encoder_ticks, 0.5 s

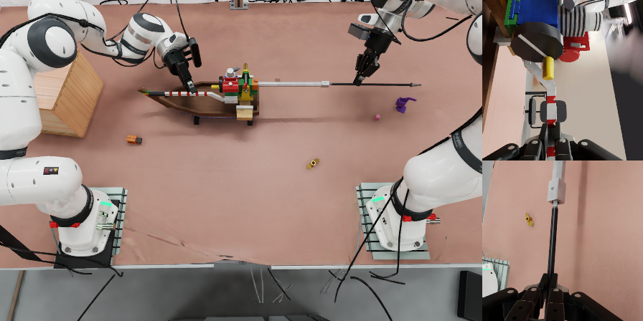R joints 4 15 0 -119 19 99 -92, 414 -419 166, -55 29 -78, 82 2 -57, 8. L joints 5 60 -30 -84 -37 73 45, 378 163 178, -88 -47 1, 2 -1 100, 12. Camera -225 8 1027, 37 -1 -93, -2 -100 0
2089,2215,2045,698,2259,3173,1003,8,2109,2731,1707,1094,1627,2876,2564,12

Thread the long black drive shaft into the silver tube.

2105,2208,2052,694,2256,3184,1031,0,2110,2731,1708,1094,1627,2875,2564,0
